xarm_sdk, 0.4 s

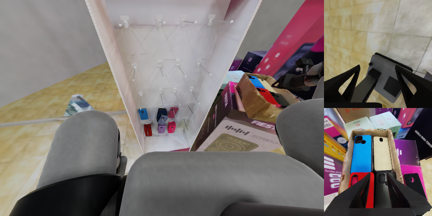R 516 -606 156, 69 -22 -69, -32 -95 -2, 42. L -20 357 -422, -46 15 -87, 86 31 -40, 89. Base. Camera 64 60 446, 69 0 -72, 0 -100 0
right.set_servo_cartesian([516.1, -605.7, 156.0, -178.6, -46.2, -19.6])
right.set_gripper_position(393)
left.set_servo_cartesian([-19.9, 357.2, -422.2, -155.2, -15.7, 102.6])
left.set_gripper_position(843)
base.move(0.0, 0.0, 0.0)

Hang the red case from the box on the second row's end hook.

right.set_servo_cartesian([520.4, -598.6, 158.3, -178.6, -46.6, -19.9])
right.set_gripper_position(388)
left.set_servo_cartesian([-19.9, 357.0, -422.3, -155.2, -15.7, 102.6])
